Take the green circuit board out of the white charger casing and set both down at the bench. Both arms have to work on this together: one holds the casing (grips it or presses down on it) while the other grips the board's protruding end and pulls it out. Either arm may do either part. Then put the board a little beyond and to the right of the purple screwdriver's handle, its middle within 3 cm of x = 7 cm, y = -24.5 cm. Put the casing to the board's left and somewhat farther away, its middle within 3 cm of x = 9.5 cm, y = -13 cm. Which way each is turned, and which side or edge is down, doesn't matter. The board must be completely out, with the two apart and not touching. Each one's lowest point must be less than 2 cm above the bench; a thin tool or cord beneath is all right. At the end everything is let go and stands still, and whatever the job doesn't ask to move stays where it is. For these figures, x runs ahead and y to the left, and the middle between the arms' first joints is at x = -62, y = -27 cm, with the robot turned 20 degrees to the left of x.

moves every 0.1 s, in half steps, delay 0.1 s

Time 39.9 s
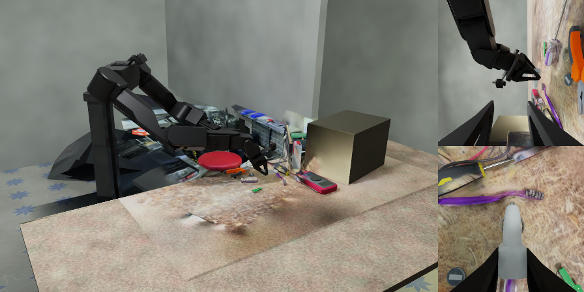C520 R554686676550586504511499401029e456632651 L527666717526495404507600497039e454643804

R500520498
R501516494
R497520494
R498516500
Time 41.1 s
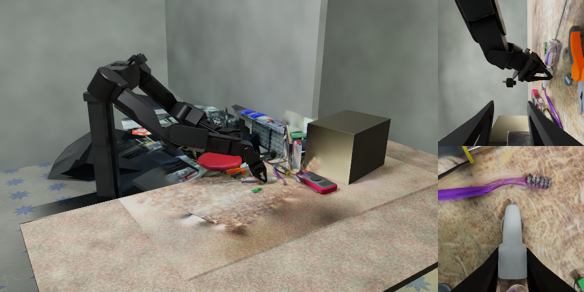C520 R554694675550587503507499400029e457632655 L527666717526495404507600497039e454643804

hold
hold
hold
R500500502500500500514
R500500500500500500514
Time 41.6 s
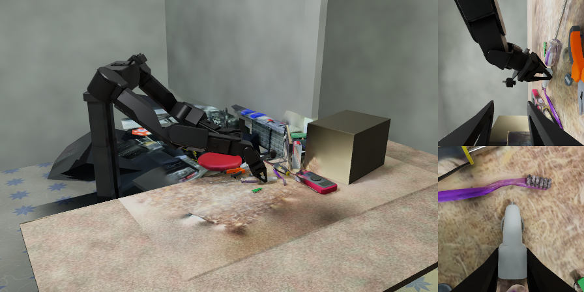C520 R554694675550587503507500400029e457632655 L527666717526495404507600497039e454643804

R500500500500500500513
hold
hold
hold
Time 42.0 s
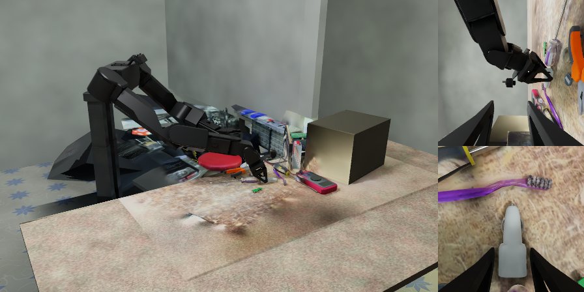C520 R554693675550587503507500400041e457632655 L527666717526495404507600497039e454643804

hold
R496476498
R492450499
R494406505501498494500
R487390489
R493428489499498494500
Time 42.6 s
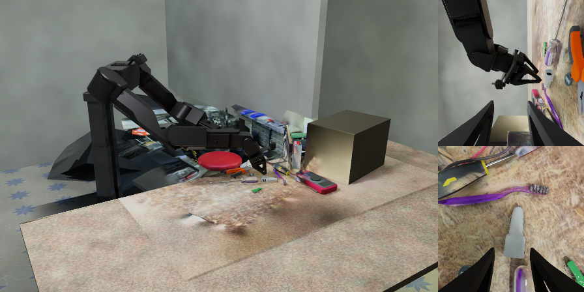C520 R552682677547588504507501400041e455633652 L527666717526495404507600497039e454643804

R500468496499498492500
R495502494
R495506494
R495506494
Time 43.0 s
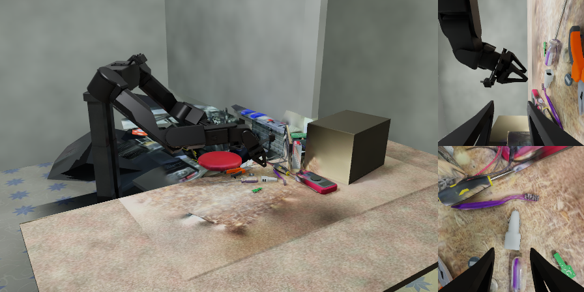C520 R552675677550587504507501400041e454634649 L527666717526495404507600497039e454643804

R495506494
R495506494
R495506494
R495506494
R497504494
R499500494
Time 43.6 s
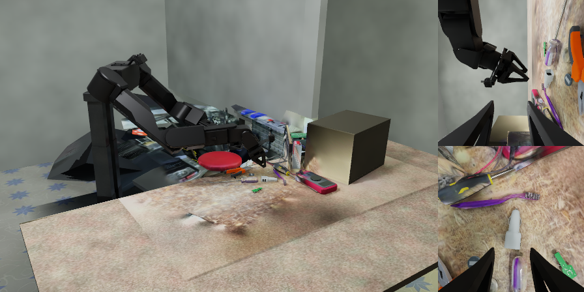C520 R551675677550587504508501400041e454634649 L527666717526495404507600497039e454643804

R499500494
R499500492
R499500492
R499500492
R499502492
R499502494
R499502494
R500502496
R500502496
R500502496
R500502496
R500502496
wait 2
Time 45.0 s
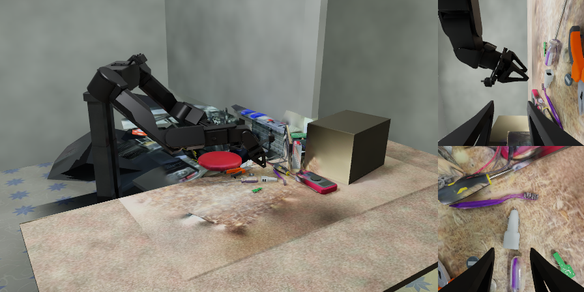C520 R552675677550586504507500400041e454634649 L527666717526495404507600497039e454643804

hold
hold
hold
hold
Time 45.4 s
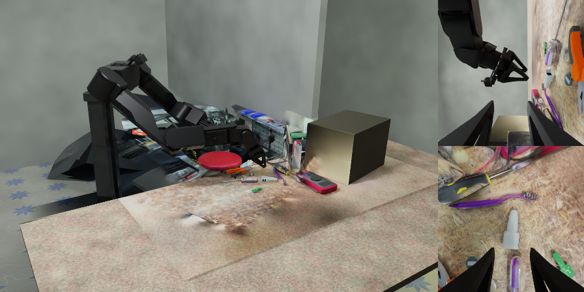C520 R552675676550586504507500400041e454634649 L527666717526495404507600497039e454643804

done
